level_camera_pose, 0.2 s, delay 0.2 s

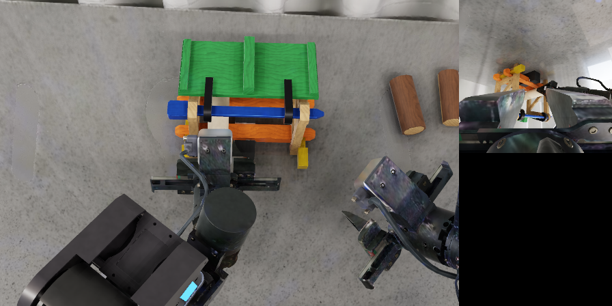R 160 710 192, -56 69 46, -64 -1 -77, 31. L -17 779 305, 1 33 94, -100 -1 1, 29. Camera 834, 0 94 35, 100 0 0
R540678298444569546436499423031 L496695326501533594400499501029

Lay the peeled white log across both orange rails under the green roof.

R540678298444568546436499423032 L496695326500534594400499500000
